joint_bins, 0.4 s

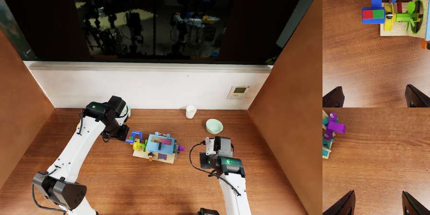R joints -9 58 55 -58 -5 -10, 249 -275 201, 49 1 -87, 3 -100 0, 43. L joints -20 98 113 -91 -1 -8, 320 146 276, 20 -6 -98, -19 -98 2, 60. Camera -57 -32 886, 69 -3 -73, -1 -100 3

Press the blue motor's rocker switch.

128 128 128 128 128 128 117 128 128 127 128 128 128 162
